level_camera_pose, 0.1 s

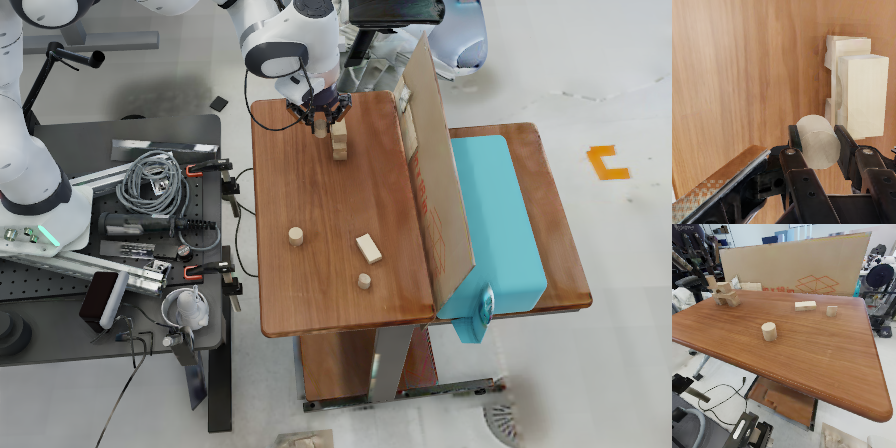R -34 1130 911, 2 100 2, 100 -2 4, 29. Camera 1226, 0 86 51, 100 0 0
R491783478502600502600498504029

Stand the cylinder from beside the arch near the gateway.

R480786494500600500600500505000
